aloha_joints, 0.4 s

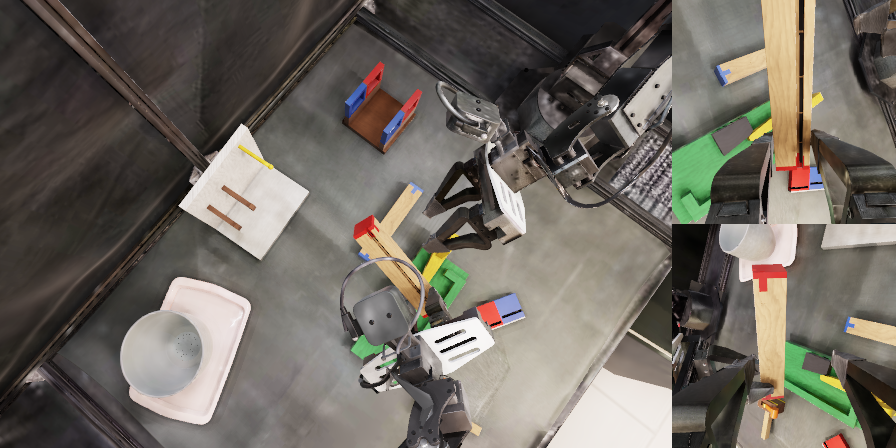R joints 1 -30 43 -36 31 102, 64 -113 235, 30 73 -61, 33 -68 -65, 58. L joints -8 8 9 36 44 -103, 12 -39 186, 32 -58 -75, -36 -81 47, 28. Camera 97 35 766, 12 -14 -98, -77 -64 0
[-0.137, 0.138, 0.151, 0.634, 0.771, -1.806, 0.43, 0.014, -0.520, 0.749, -0.621, 0.533, 1.783, 0.89]

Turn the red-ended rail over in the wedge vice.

[-0.130, 0.146, 0.185, 0.785, 0.684, -1.990, 0.00, 0.017, -0.519, 0.750, -0.623, 0.532, 1.783, 0.90]
